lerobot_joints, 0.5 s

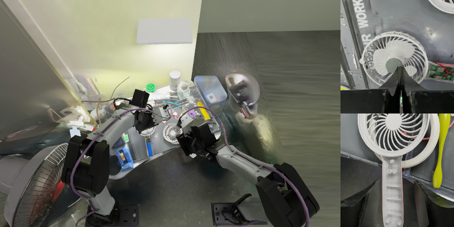R joints 31 86 38 -2 -8 -4, 283 -53 37, 49 46 -74, 64 -77 -6, 46. L joints -17 105 71 -37 12 54, 365 131 45, 24 -29 -93, -94 -31 -15, 0. Camera -11 14 860, 48 0 -88, -2 -100 -1
{"right_j1.pos": 31.3, "right_j2.pos": 85.6, "right_j3.pos": 38.5, "right_j4.pos": -1.6, "right_j5.pos": -8.1, "right_j6.pos": -3.9, "right_grip.pos": 52, "left_j1.pos": -17.2, "left_j2.pos": 104.9, "left_j3.pos": 70.6, "left_j4.pos": -36.9, "left_j5.pos": 11.8, "left_j6.pos": 54.1, "left_grip.pos": 0}

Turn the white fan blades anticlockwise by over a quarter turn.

{"right_j1.pos": 30.4, "right_j2.pos": 73.3, "right_j3.pos": 35.3, "right_j4.pos": -11.6, "right_j5.pos": -8.3, "right_j6.pos": -4.8, "right_grip.pos": 62, "left_j1.pos": -18.6, "left_j2.pos": 101.5, "left_j3.pos": 64.9, "left_j4.pos": -27.7, "left_j5.pos": 4.2, "left_j6.pos": 29.1, "left_grip.pos": 0}
